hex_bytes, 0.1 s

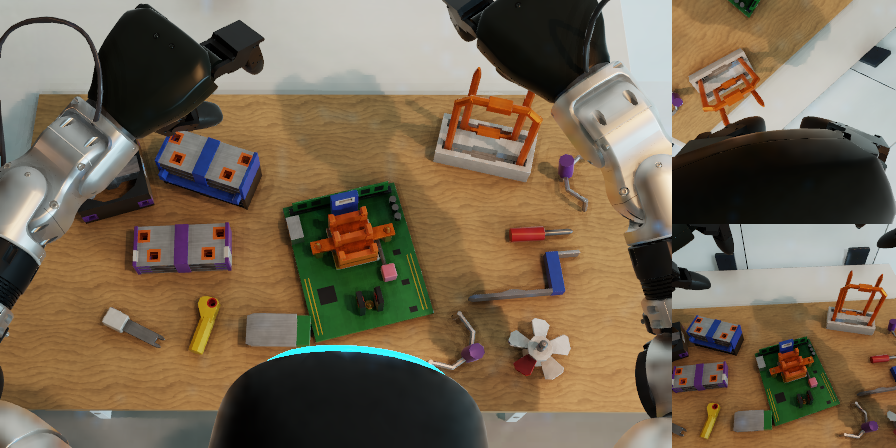R 124 607 415, -22 88 41, -74 -43 52, 27, tips -30 66 135, -29 100 127, -56 40 57. L -94 634 389, 43 82 38, 65 -57 51, 41, tips 4 59 133, 6 108 136, 43 42 57. Camera 859, -1 92 38, 100 1 0

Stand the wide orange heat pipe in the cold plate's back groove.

800800800800800800A0C80080080080080080080080080080080080080080080081A800800800800800800800800800
